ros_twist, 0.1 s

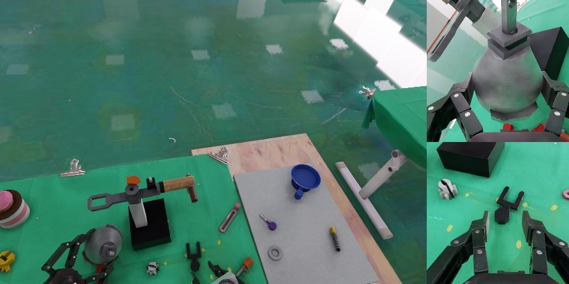R 398 -113 46, 81 29 -51, 34 -94 0, 43. L 482 111 121, 78 -57 -26, -57 -47 -67, 80. Camera 220 -48 763, 63 -19 -75, -20 -98 7

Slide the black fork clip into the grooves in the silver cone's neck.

right_twist: {linear: {x: 0.000, y: 0.000, z: 0.000}, angular: {x: 0.00, y: 0.00, z: 0.00}}
right_gripper: {position: 0.043}
left_twist: {linear: {x: 0.038, y: 0.014, z: -0.073}, angular: {x: -0.34, y: 0.46, z: 0.26}}
left_gripper: {position: 0.066}
